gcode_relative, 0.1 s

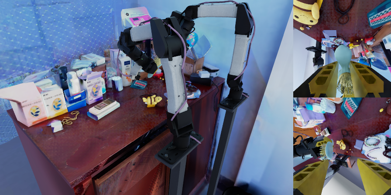R 309 -82 218, 10 62 -78, -24 -75 -62, 67. L 330 37 160, -10 -70 -71, 97 -23 8, 24. Camera -322 770 564, 60 -63 -50, -73 -69 0

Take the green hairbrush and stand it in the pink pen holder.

T1 G91 G1 X0.5 Y1.5 Z1.3 A0.7 B-0.3 C0.2 S66.0
T2 G91 G1 X-0.8 Y-1.1 Z-0.5 A0.1 B0.2 C-0.1 S13.0
